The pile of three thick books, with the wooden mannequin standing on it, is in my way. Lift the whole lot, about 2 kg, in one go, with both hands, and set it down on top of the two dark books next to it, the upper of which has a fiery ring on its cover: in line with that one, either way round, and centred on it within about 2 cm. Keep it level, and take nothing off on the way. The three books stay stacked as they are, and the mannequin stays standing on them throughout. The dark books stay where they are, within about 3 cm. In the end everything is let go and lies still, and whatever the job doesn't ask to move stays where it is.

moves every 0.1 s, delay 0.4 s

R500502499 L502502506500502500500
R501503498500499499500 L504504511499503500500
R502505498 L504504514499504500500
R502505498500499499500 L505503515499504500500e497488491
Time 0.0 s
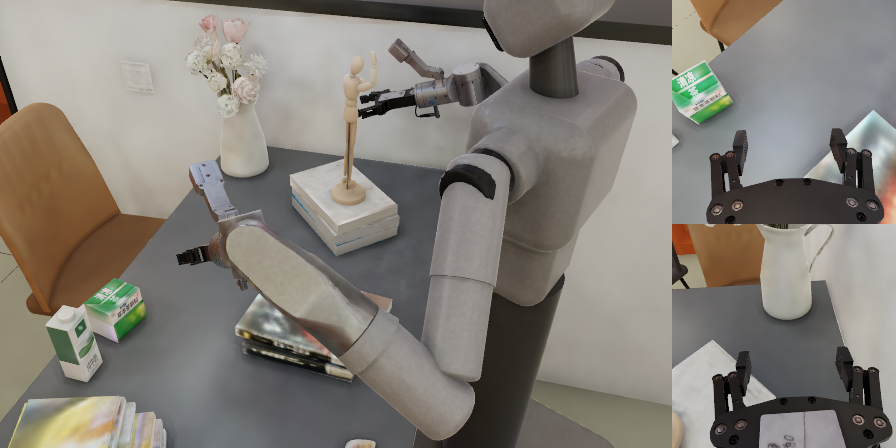C537 R513670588408530525526501596070e632693540 L445670451461559570588502548070e533671380

R501504497500498499500 L504503514499504500500e497486489
R501504498 L505507511498504500500
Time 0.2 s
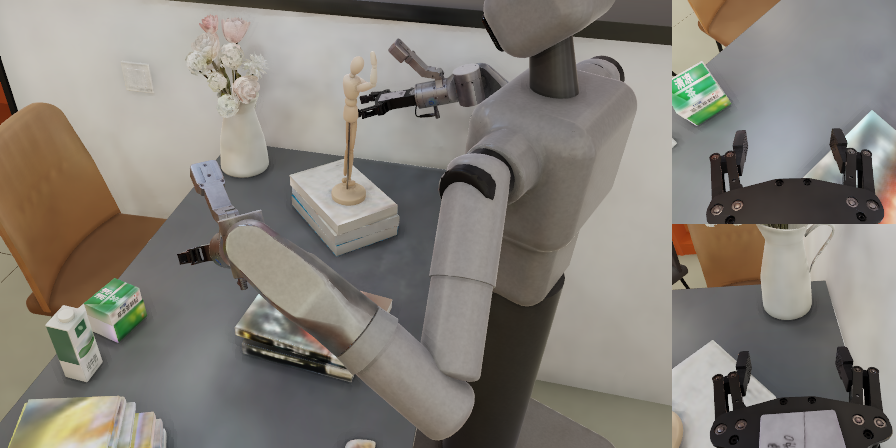C537 R513670588408530525526501597070e632693540 L445671453462559571589502547070e533671380

R502504499500499499500 L505506513499504500500
R502505498499499498500e508496506 L506505514499504500500
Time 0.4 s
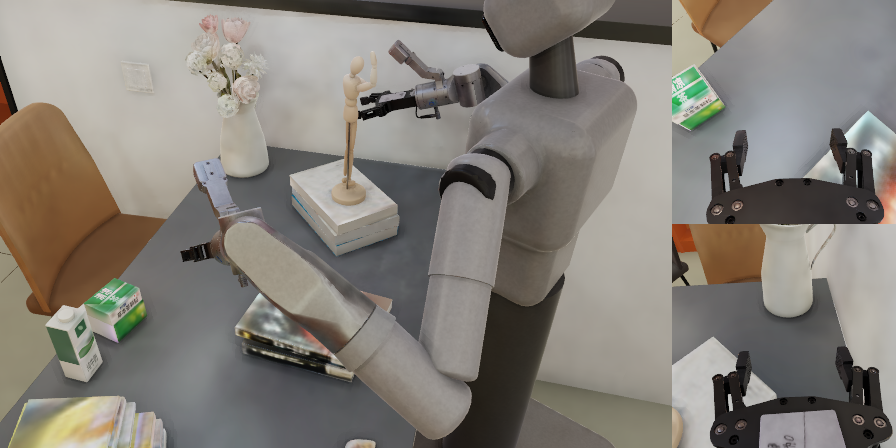C537 R513671588408531524526501597070e632693540 L446671456464559572590502544070e532670379

R502505498e508496507 L506503515499505501500e494491495
R502506498501499498500 L505503515499505501500e494489494
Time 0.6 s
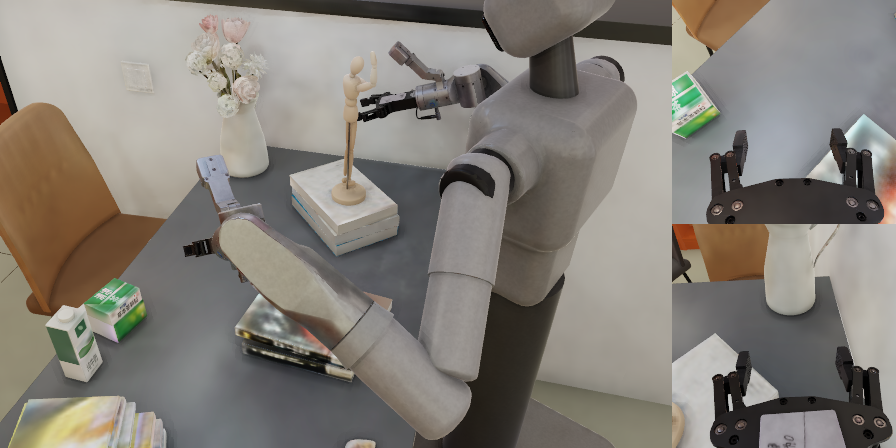C537 R513672587408531523524501597070e633693540 L447672458465560572591502542070e531668377

R501506497 L505506513498505500500
R501505497500498499500 L506506513499504499500
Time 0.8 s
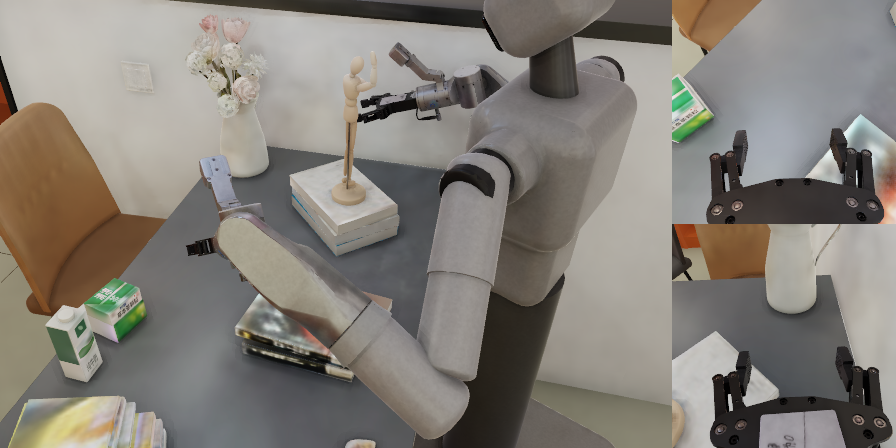C537 R513672587408532522524501597070e634692541 L448674461467561572592502540070e530667377

R502505497 L505505513500504500500
R502504499500499499500 L504504511500504500500
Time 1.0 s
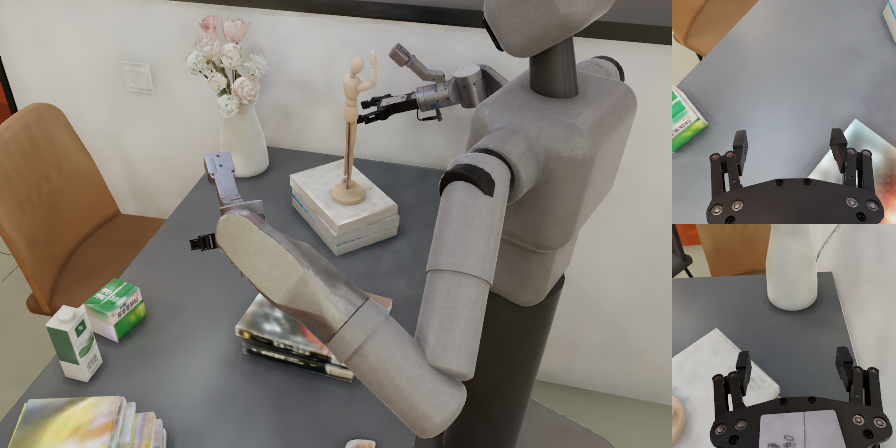C537 R514673587408533522523501597070e636692542 L448674464469560574593503536070e529666377

R502504499500499499500 L503503511499504500500
R502504498500498499500 L503503512499504500500
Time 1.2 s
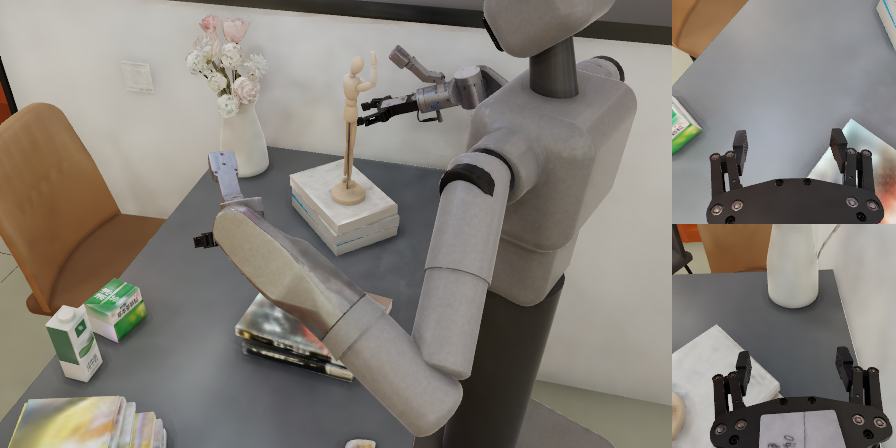C537 R514674586408533521522500597070e637691542 L450675466472561574594503533070e528664376

R502505498 L505504513499504500500
R502505499500499498500 L505505513499504500500
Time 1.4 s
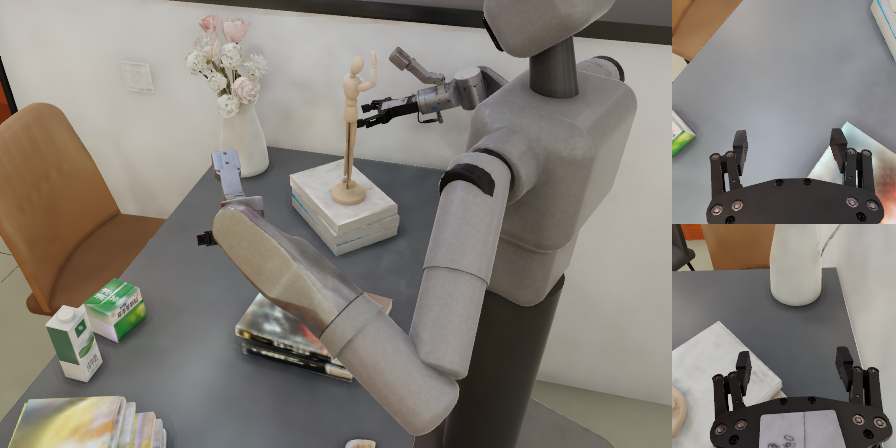C537 R514675586408534520521500598070e637691542 L451676469474561575595503531070e526664376

R502506498e507495507 L505504514499505500500e490490498
R501505498500499499500e508495508 L505504514499505500500e489489498
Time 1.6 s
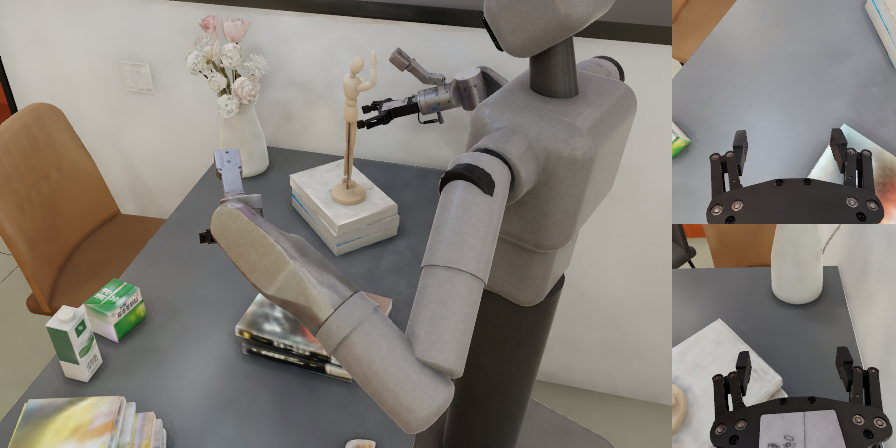C537 R515675585408534519520500598070e638691543 L451677471476562575596503528070e525663377

R502506498500498498500 L504505512499505501500
R501504499 L503503508
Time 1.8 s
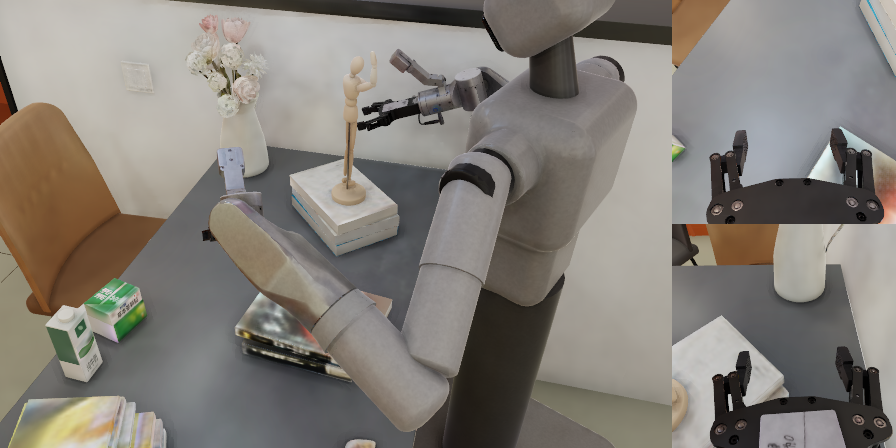C537 R515676585408535518519500598070e639690543 L452678474478563575597503525070e523663377

R501504499 L503503508499503500500
R502505498500499499500 L504504512499504500500
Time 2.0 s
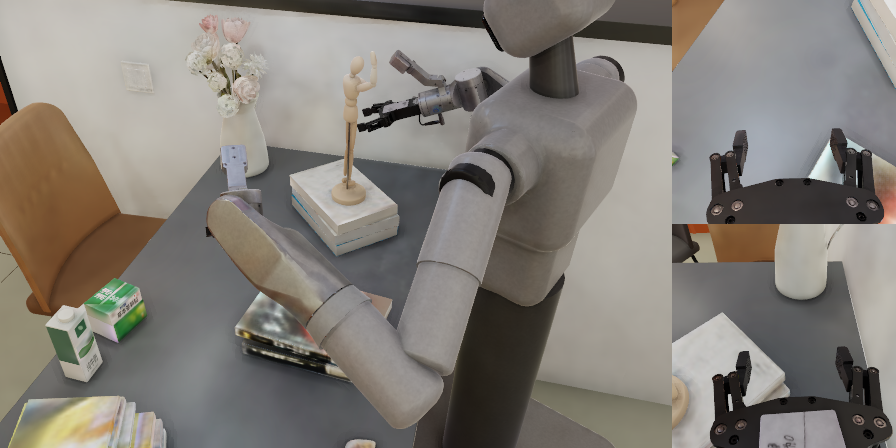C537 R515677584408536517519500598070e640689544 L453678477481563575598504522070e521661377

R502506497500498498500 L505504513499505500500
R502506497 L505505513499505500500
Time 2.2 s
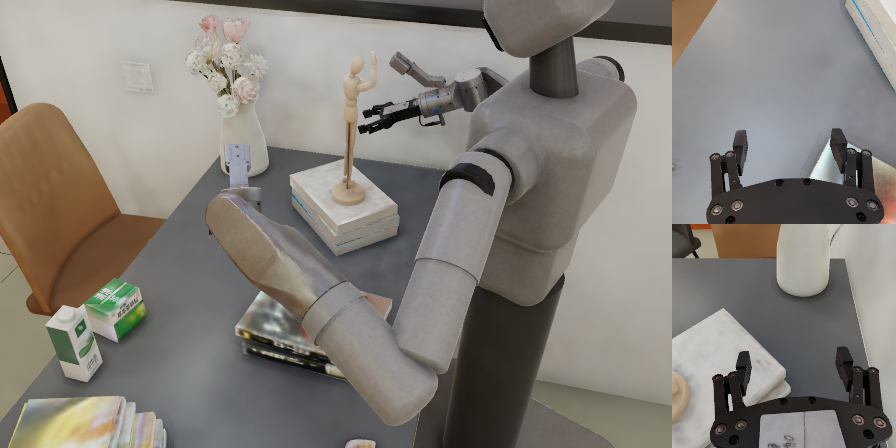C537 R515678584408537516517500598070e641689545 L454679479483563576598504519070e520660377

R502506497499499498500 L504504513499505500500
R502506497 L505504513499505500500
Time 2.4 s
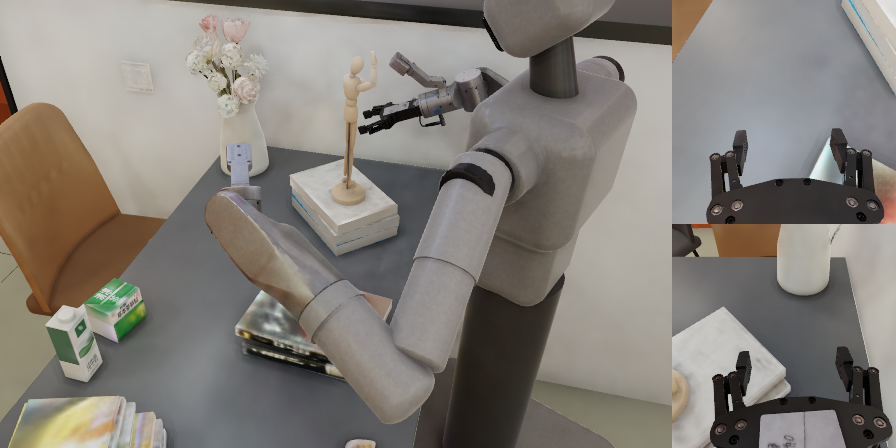C537 R516678584408537516517500599070e642689545 L455680481485564576599504516070e518659377

R501505497500498499500e507495506 L504504511499504500500
R502505497e508494507 L504504511499504500500
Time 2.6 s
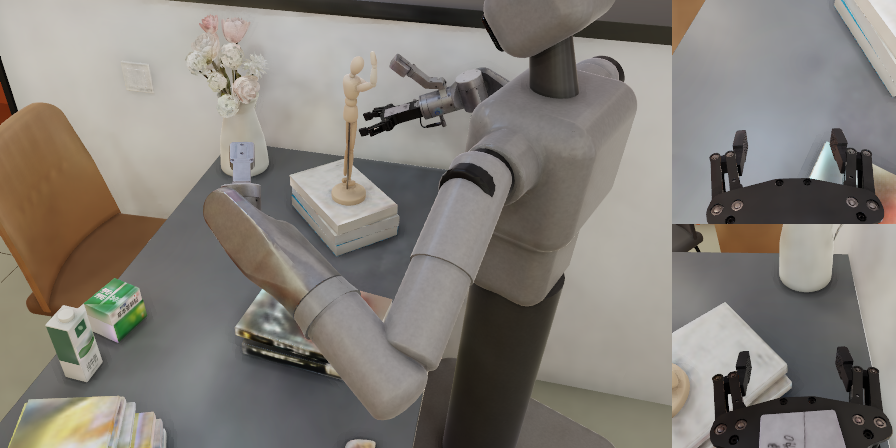C537 R516679583409538515516499599070e642688546 L456681484487564576599504513070e516658378

R503507499500499498500 L504504512499505501500
R502507497500498498500 L505504513499505501500
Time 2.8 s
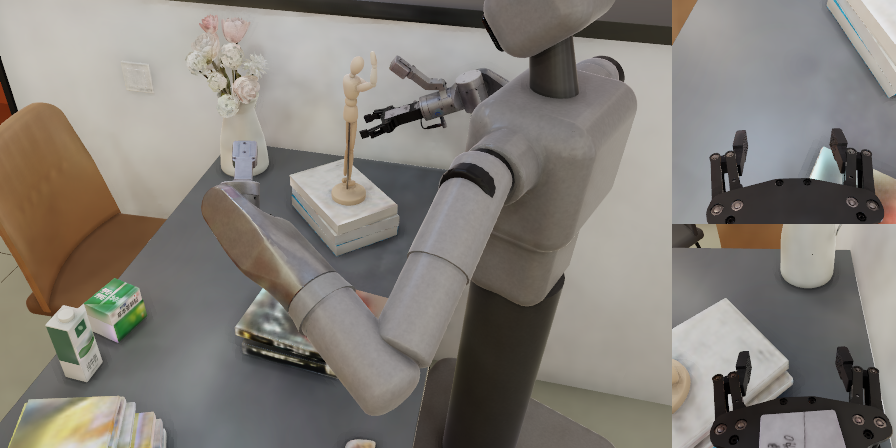C537 R516680583409539514516500599070e643688546 L457682486490565576599504509070e514657378

R502506497 L505504513499505500500
R502506497500499498500 L505504513499506500500
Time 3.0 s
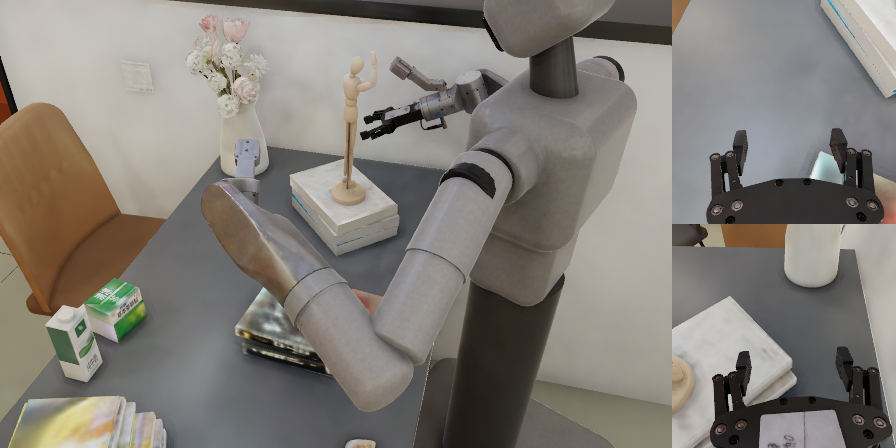C537 R517681582409539513514500599070e644687547 L458683489493565576600504506070e512656379

R503507497500498498500 L505504513499506500500
R502504498 L503503509499504500500
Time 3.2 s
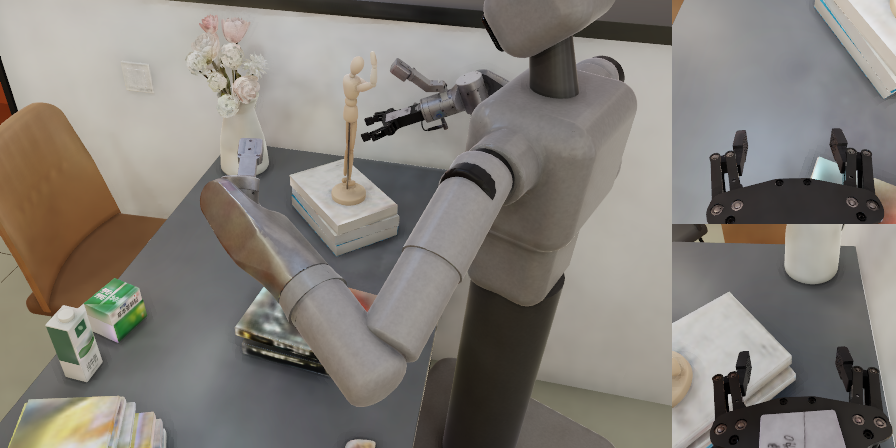C537 R517682582409540512513500599070e645686547 L459684491495566575600505502070e510655380

R502505499 L504502509499504500500
R502505498500499499500 L505504511499505500500
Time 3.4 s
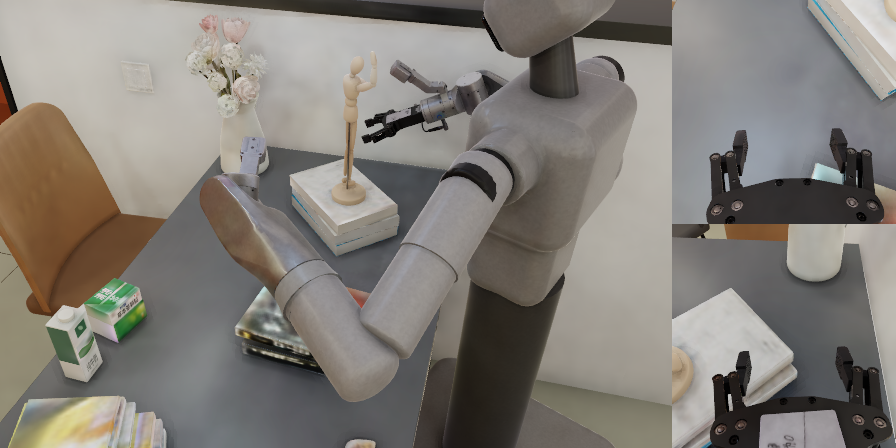C537 R517683581409541511512499599070e646686548 L460685494498566575600505499070e507654381

R503507497499498498500 L506504513499506500500
R503507497 L505504513499506500500
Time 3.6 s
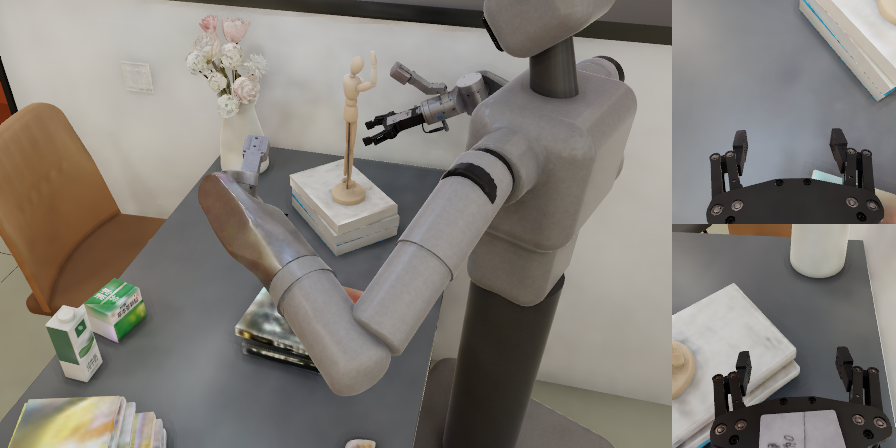C537 R518684580410542510511499599070e647685548 L461686496501567574600505495070e505654383

R502506498500499498500 L505503514499506501500
R502506497500498498500e506494506 L505504514499505500500
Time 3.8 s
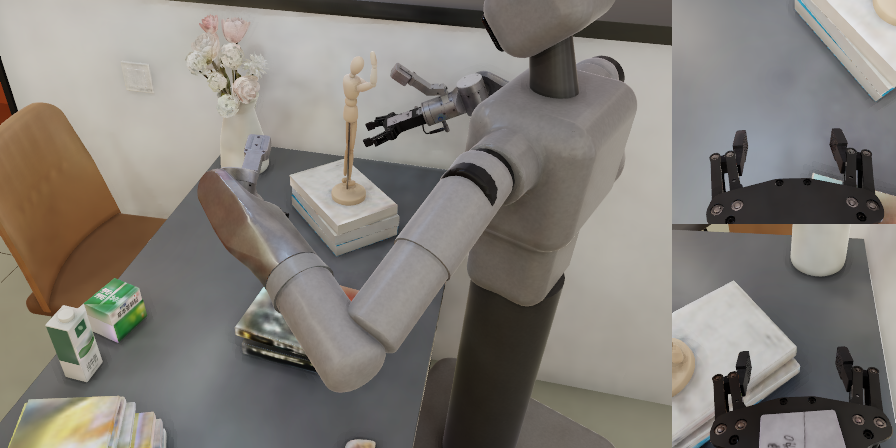C537 R518685580410542510510499599070e647685548 L462687498503567574600505492070e503654385

R502506497e506493507 L506504513500506500500
R503507499500499498500 L506504513500506500500
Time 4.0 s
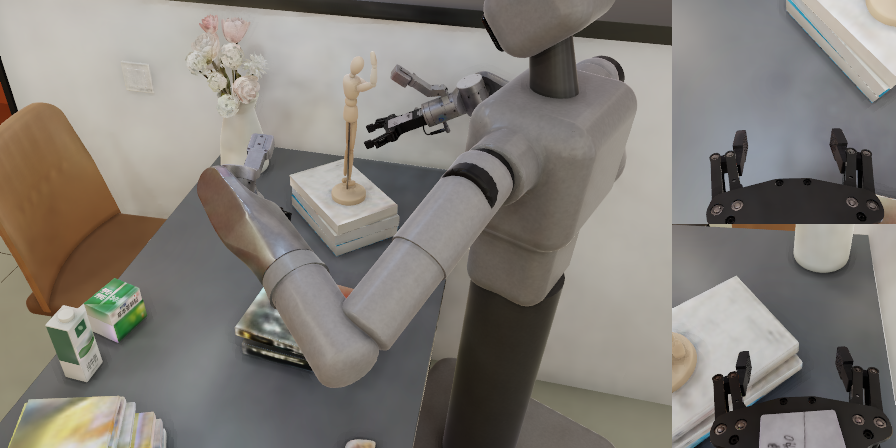C537 R519686580410543508509499600070e648685548 L463688500506568573599504487070e501655387

R503508497500498498500 L506504513499506500500
R503507497500498498500 L506504513499507500500
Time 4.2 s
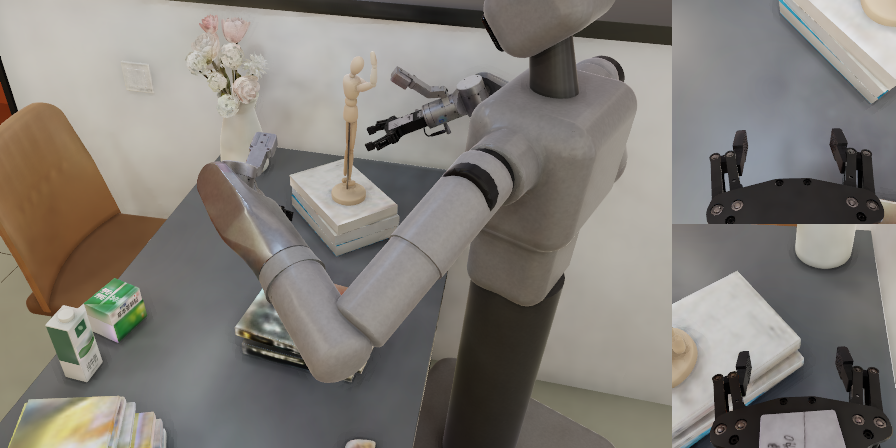C537 R519687579410544507508500600070e649684549 L464689503509569572598505483070e500656390

R503507497 L506504513499507500500
R503506497500499498500 L505504511499505500500
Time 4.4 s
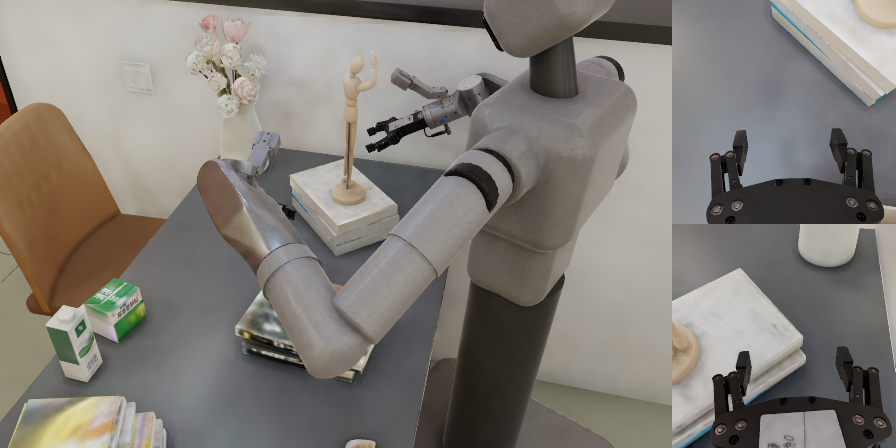C537 R519688579411544507507499600070e650683550 L465690506512569571598505479070e498657392

R503506497500498498500 L505503512499505500500e491495510
R503506497500498498500 L506504512499506500500e489493511
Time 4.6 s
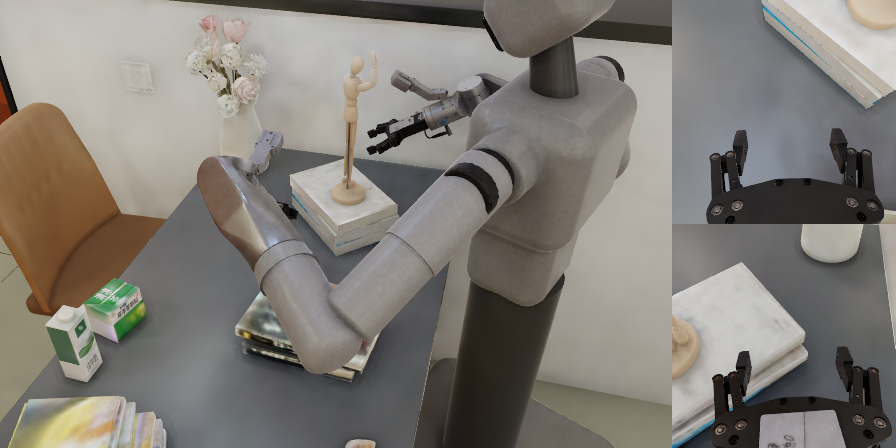C537 R520689578411545505506499600070e650682550 L467691508515570570597504474070e496658395

R503507497500498498500 L504505512499507501500
R503507496 L506505512499507500500
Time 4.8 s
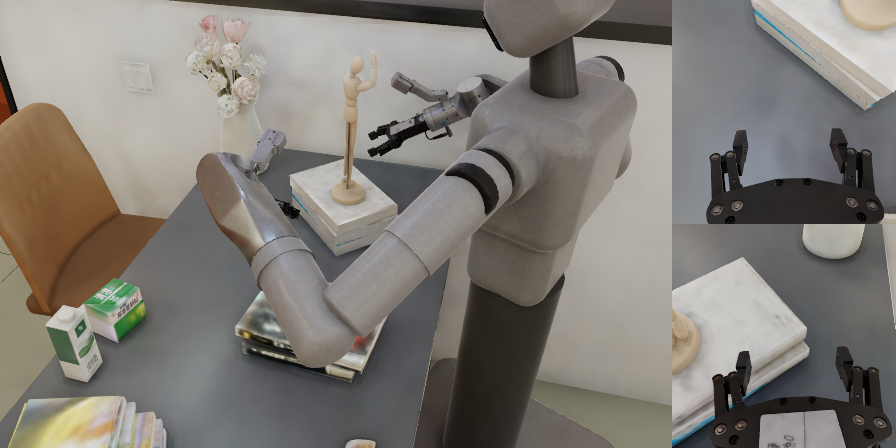C537 R520690578412546505505499600070e651682551 L468692510518570569595504470070e495658398

R503507497500498498500 L506505513499507500500
R502506497 L504503509499505500500
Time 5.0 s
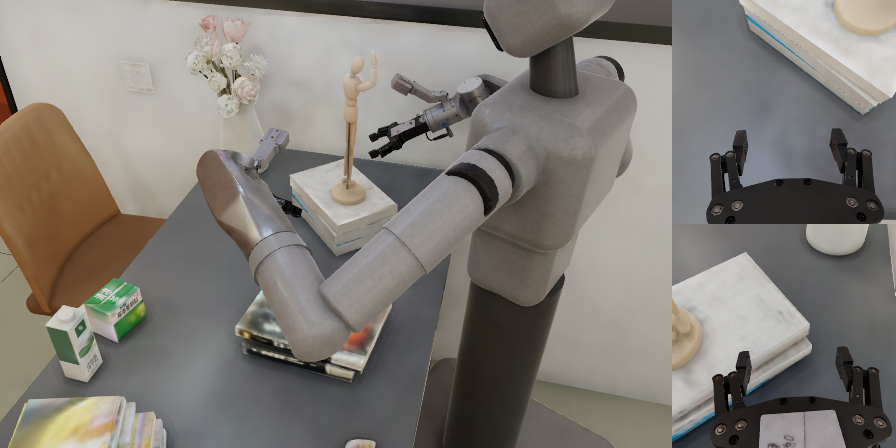C537 R521691577412547504504499600070e652681551 L469692513521571567594504466070e493658400

R502505499500499499500 L504503509499505500500e491491509
R503506498500498499500 L505504511499506500500e489489512
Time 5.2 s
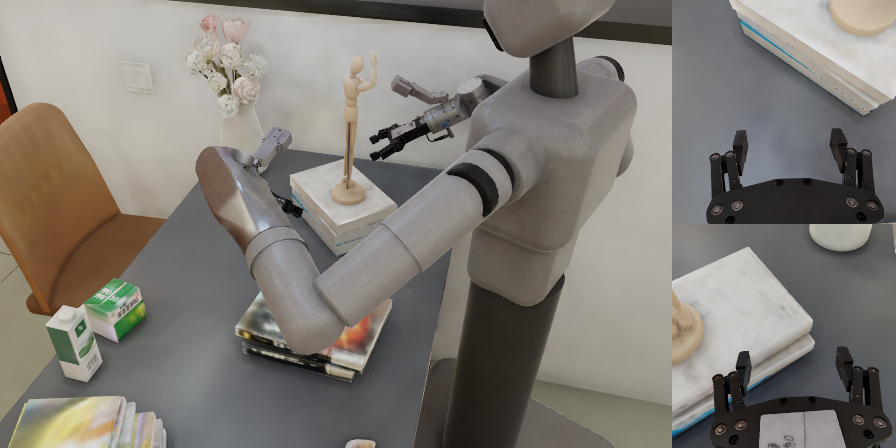C537 R521692576412548503503499600070e652681551 L470694515524572566592504461070e491657403

R504508497500498498500 L504505511498507501500
R504508497500498498500 L506505512498507500500
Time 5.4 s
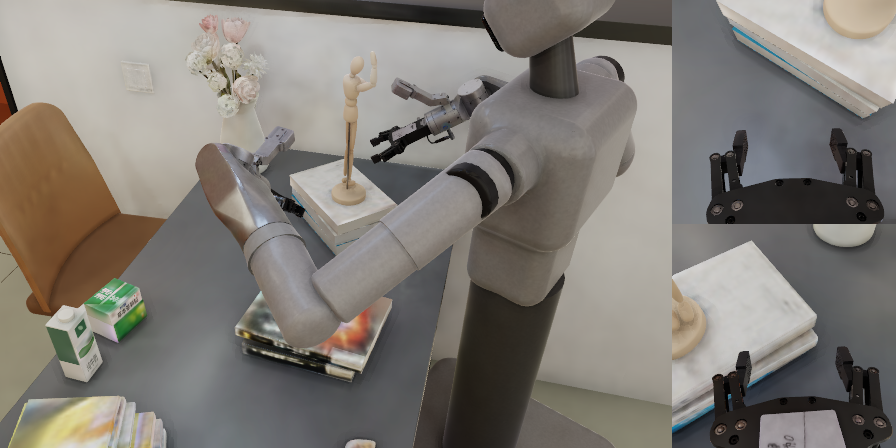C537 R522693576413549501501499600070e653680551 L471695517527572564590504457070e490658406

R503507496499498498500 L506505512499507500500
R502505498 L503502507499504500500e493490508
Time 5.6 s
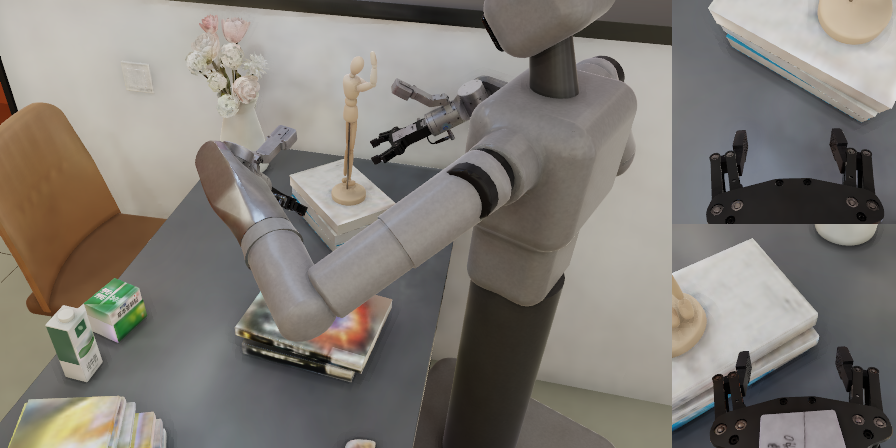C537 R522694575413549501500499600070e653680552 L472695519530572562589503454070e488656408

R502505498500499499500 L503502506499504500500e492487507
R503505498500498498500 L501504506499505501500
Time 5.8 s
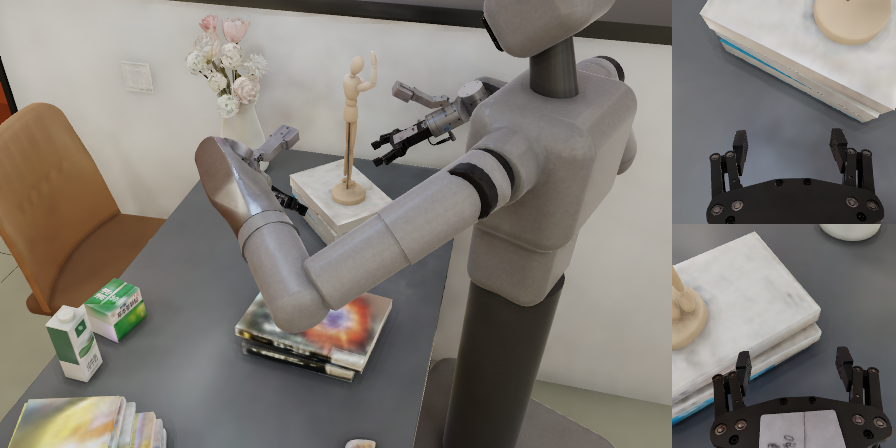C537 R523695575414550499499499600070e654679552 L473696522533573560586503449070e487655412

R503506498 L503504507499505500500
R502505498 L504503507499505500500
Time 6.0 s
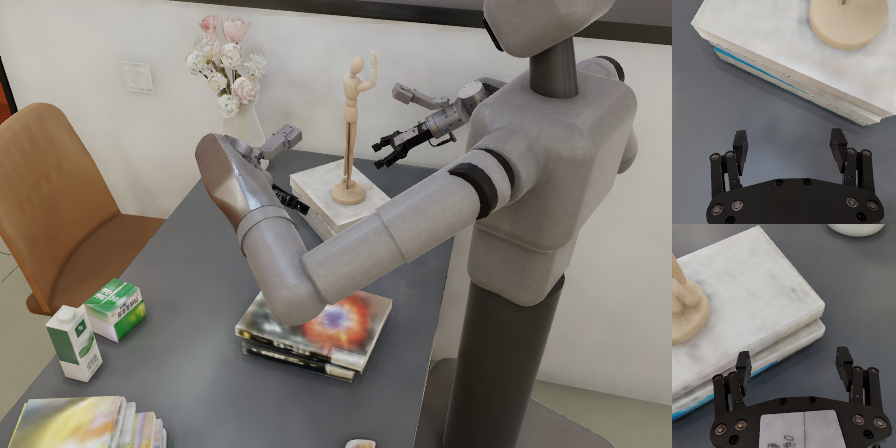C537 R523696574414551498498500600070e654679552 L475697524536573558584502445070e485655415

R502505497500499499500 L503503507499504501500e494489510
R502505498 L503503506499504500500e493487509
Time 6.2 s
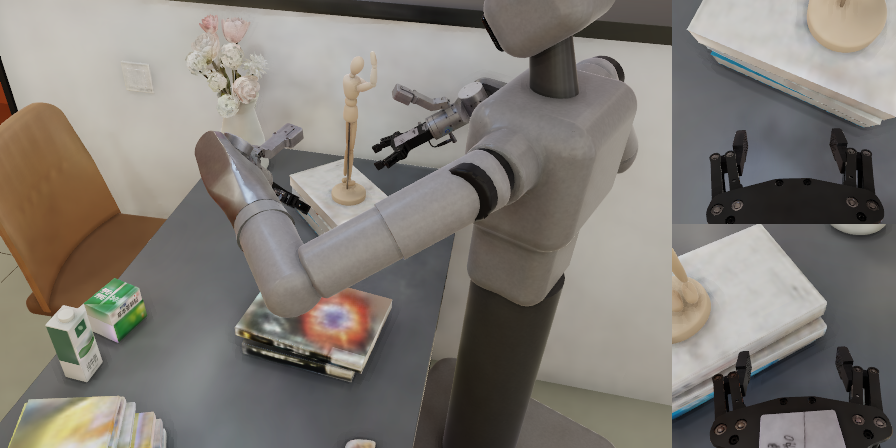C537 R524697574415552498497500600070e654678552 L475698525537574556582502443070e484653416

R502504499500499499500 L501503504498504501500
R502504498 L501502504499503500500
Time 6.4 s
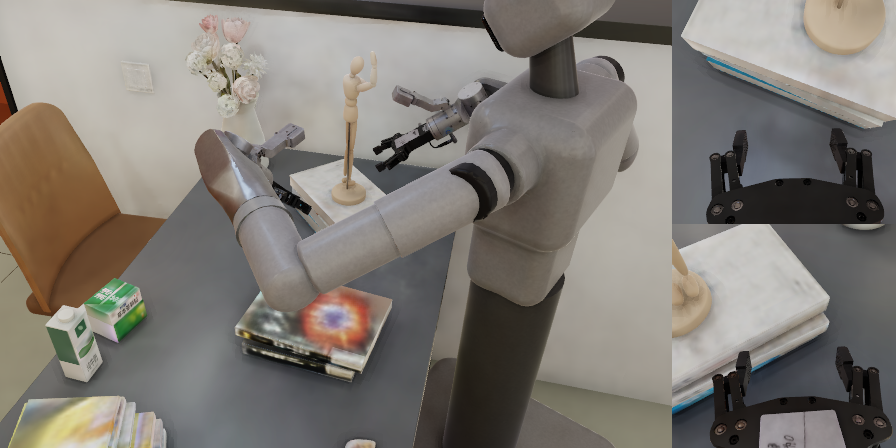C537 R524698573415553497496500600070e655678553 L476699526539574554580502440070e483652419

R502503499 L502501504
R502503499500499499500 L501502503499502500500e496489505
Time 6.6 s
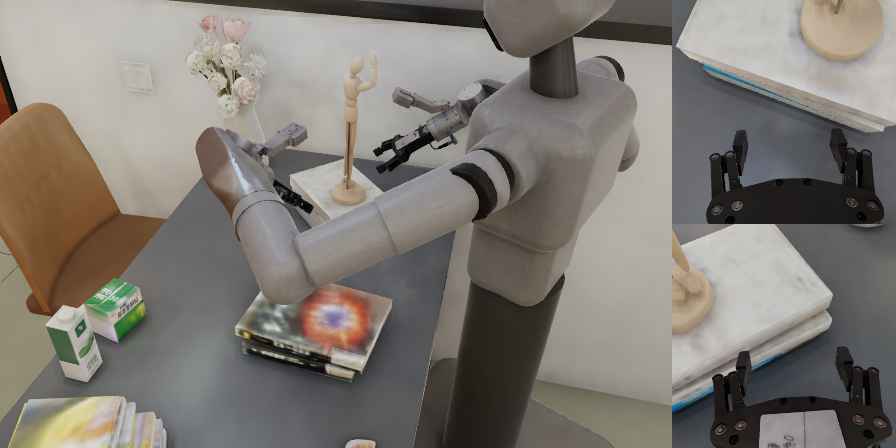C537 R524698573415553496496500600070e655678553 L477699528541575553578502437070e482651421

R501503499 L502502503499503500500e495486506
R501503499500499499500 L499502503499503501500
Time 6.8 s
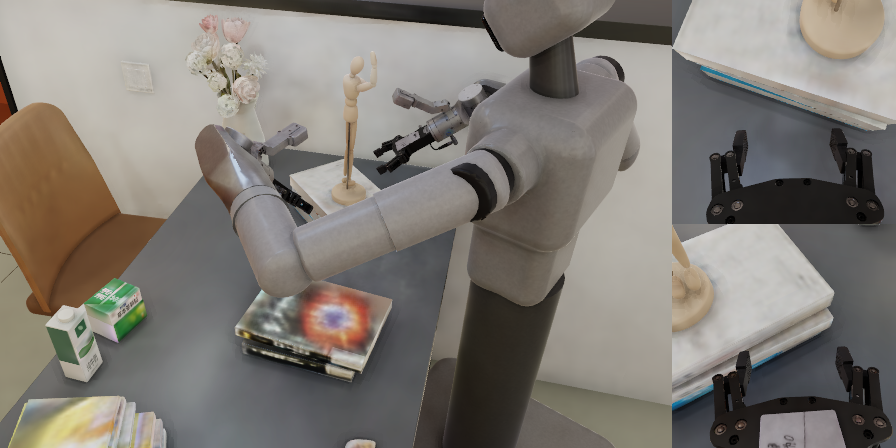C537 R525699573416553496495500600070e655678553 L477700529542575551576501435070e481649422

R501502499 L500502503
R501502499 L502502503500502500500
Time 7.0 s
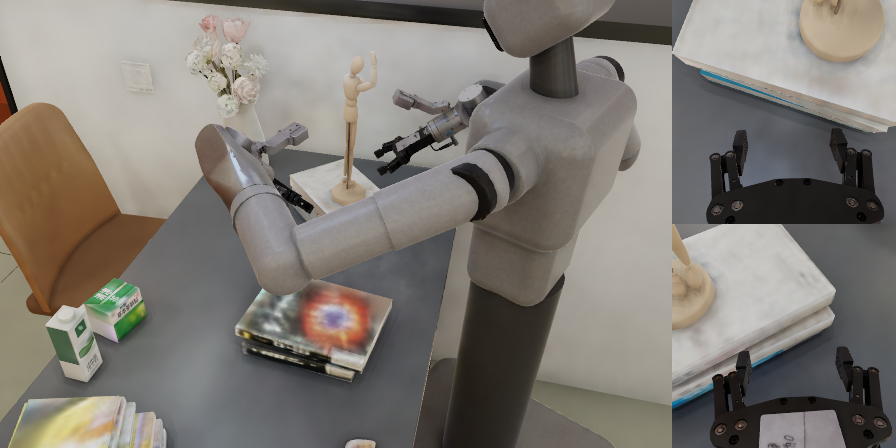C537 R525699572416554496495500600070e656677553 L478700529543575550575501434070e481649424

R501502499500499499500 L502502503499503501500e497490507
R502503499 L502502503499503501500e496488508
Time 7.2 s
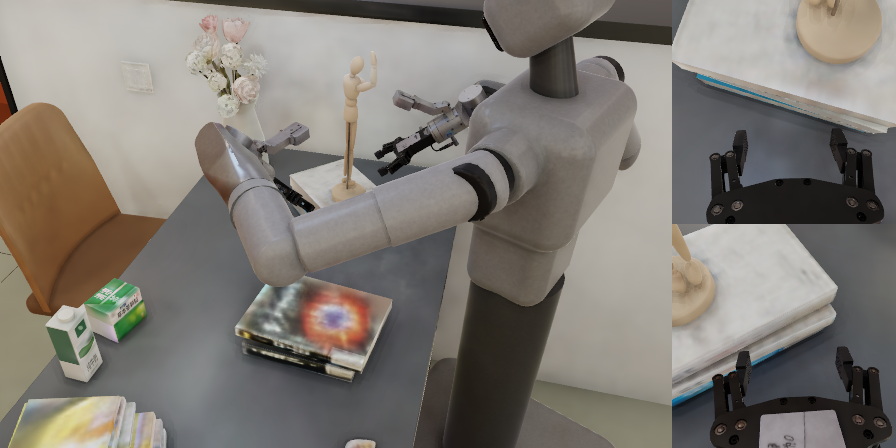C537 R525700572416554495494500600070e656677553 L478700530544575549574500433070e480646425

R501503500 L500501504499503501500
R501503499500499499500 L500501503
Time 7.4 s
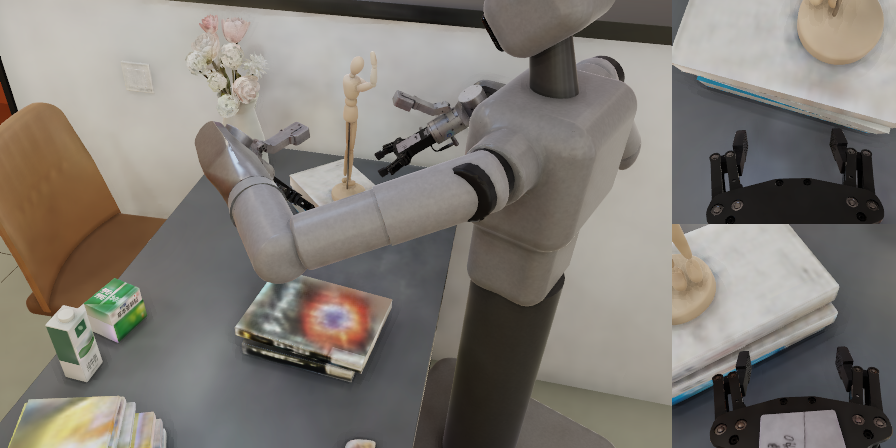C537 R525700572416554495494500600070e656677553 L478701531544576548573500432070e480646426

R502503498 L501501503500502500500
R502502499 L501502503500503500500
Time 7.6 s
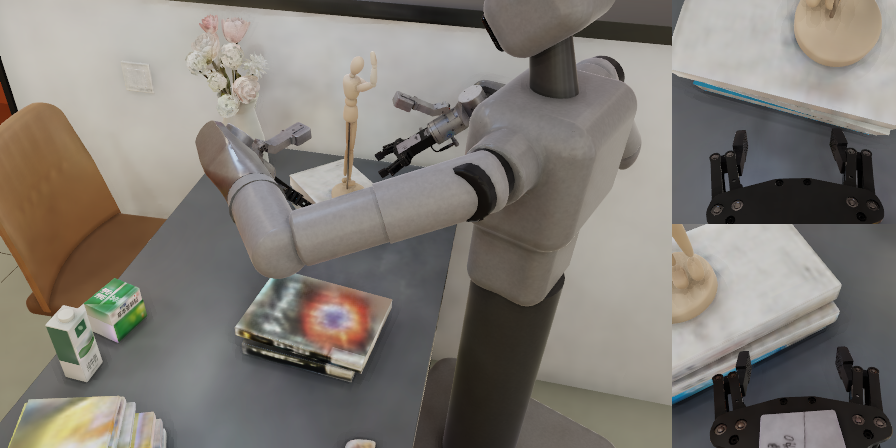C537 R526701572417555494493500600070e656677553 L479701531545576547572500430070e479645427

R501502499 L501502503e497488507
Le497488503
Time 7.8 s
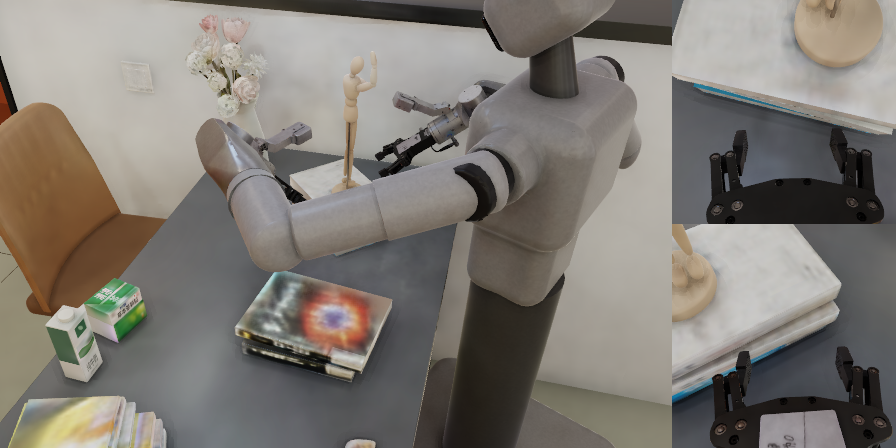C537 R526701572417555494493500600070e656677554 L479701532546576546570500429070e479643429

L497501498
hold
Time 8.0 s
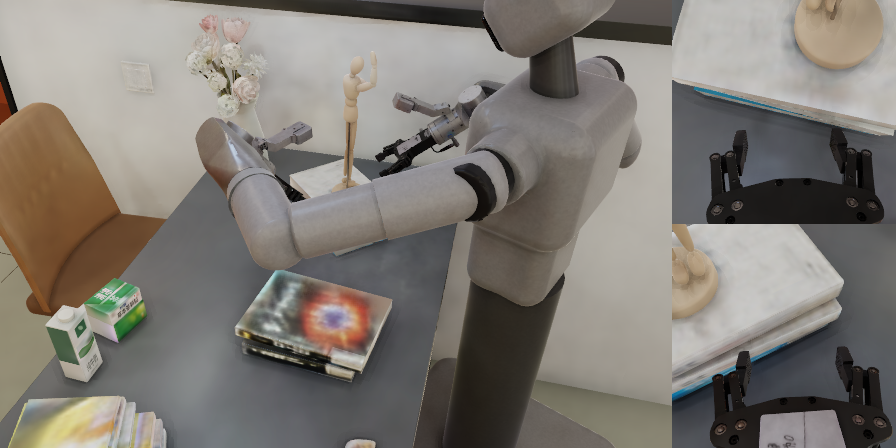C537 R526702571417556494492500600070e656676554 L479702533547576545569500428070e479643430

hold
hold
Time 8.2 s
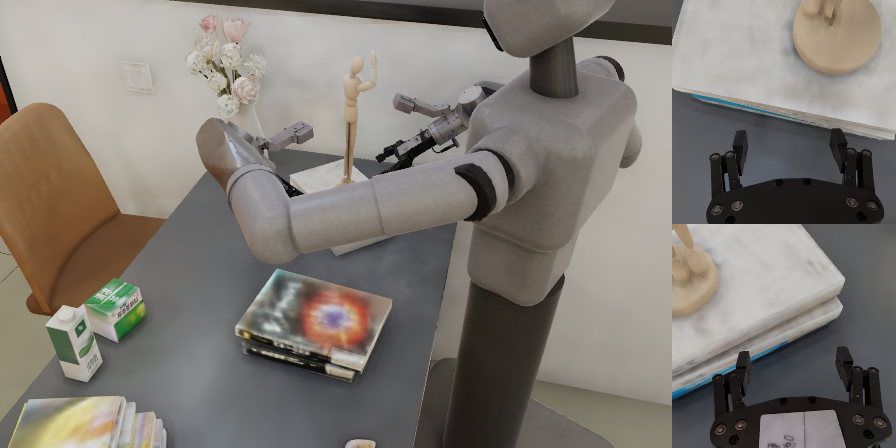C537 R526702571417556494492500600070e656676554 L480702533548576544568500427070e478641431

hold
R500506499500498498500 L500506500500502500500
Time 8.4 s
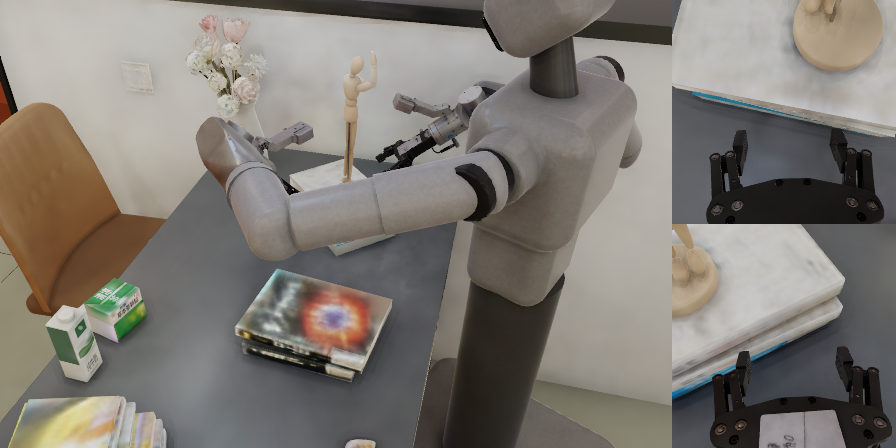C537 R526702571417556494492500600070e656676554 L480702533547576544568500427070e478640431

R501512499500497497500 L500512501500504500500
R501515501501498497500 L501516500499504499500
R500515500501498496500 L501516499500504499500
R500512499500498497500 L500513499500504499500e500497509
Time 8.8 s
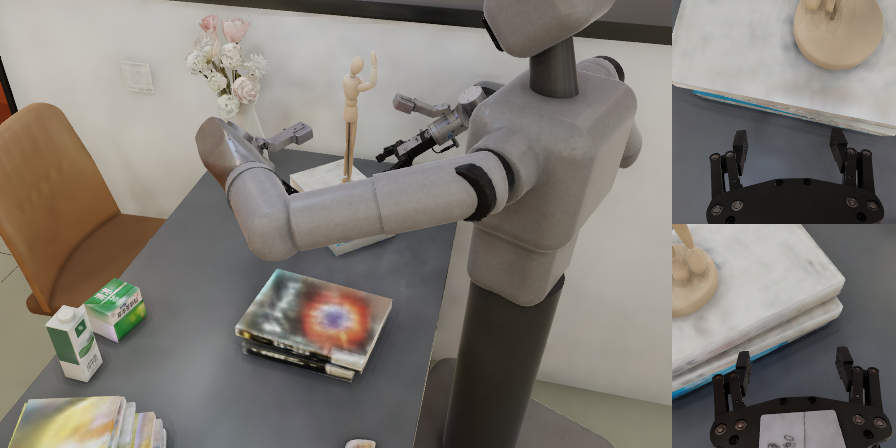C537 R526702571418556493492500600070e656676554 L479702533547576544568500427070e478641432

R499511501500498497500 L501514500499504499500e499495511
R499514501500498496500 L499514501499504500500
